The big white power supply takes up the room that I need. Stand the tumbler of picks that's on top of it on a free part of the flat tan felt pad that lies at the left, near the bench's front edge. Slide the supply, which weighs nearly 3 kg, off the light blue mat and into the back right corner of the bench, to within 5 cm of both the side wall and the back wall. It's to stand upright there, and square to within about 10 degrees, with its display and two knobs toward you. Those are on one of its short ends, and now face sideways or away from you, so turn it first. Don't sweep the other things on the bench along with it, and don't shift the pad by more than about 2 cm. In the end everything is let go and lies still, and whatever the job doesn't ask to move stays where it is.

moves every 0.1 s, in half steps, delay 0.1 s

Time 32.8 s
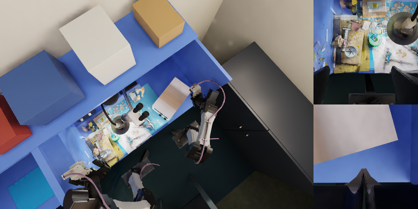C581 R563755301458571557581501559000 L426689206454564561580499560087

R479500516
R468502522
R464502530493504499500
R463504540493504499500
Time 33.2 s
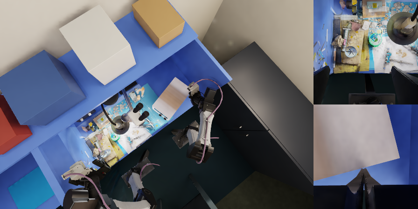C581 R559755305456570556579500562000 L426689206454564561580499560087

R463500550494504500500
R451490558497500503500
R445480561500498503500
R438478563502494504500
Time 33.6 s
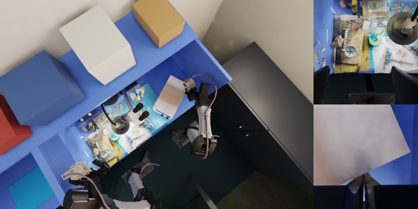C581 R555758312458573555579500561000 L426689206454564561580499560087

R434478562502492504500
R429478558500490506500
R426478555500488506500
R426480550500488506500
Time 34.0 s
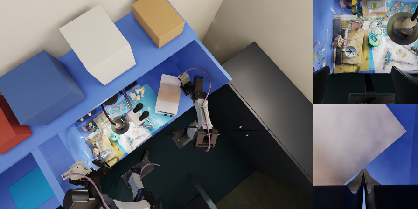C581 R547758322456573552576499565000 L426689206454564561580499560087

R427480546502488507500
R431480538503488505500
R432480534502488507500
R434480528500488506500
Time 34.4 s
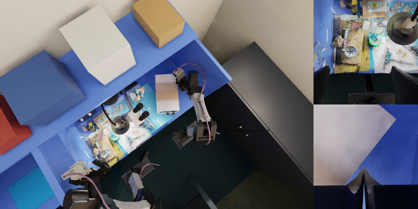C581 R540758328454573550574499568000 L426689206454564561580499560087

R437480525502490507500
R446480520503490505500
R453482515500492506500
R468480507502496507500
